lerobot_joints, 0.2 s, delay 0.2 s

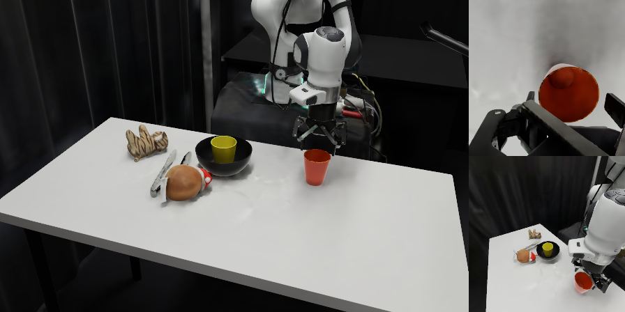R joints 17 16 8 -137 -9 152 30, 446 221 99, 0 1 -100, -4 100 1, 85. Camera 1596 388 756, -81 -29 -51, -35 94 1
{"j1.pos": 16.9, "j2.pos": 15.7, "j3.pos": 7.8, "j4.pos": -137.5, "j5.pos": -8.9, "j6.pos": 152.1, "j7.pos": 30.2, "grip.pos": 100}

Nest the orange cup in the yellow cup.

{"j1.pos": 17.2, "j2.pos": 17.7, "j3.pos": 7.4, "j4.pos": -137.3, "j5.pos": -9.8, "j6.pos": 154.1, "j7.pos": 30.9, "grip.pos": 100}
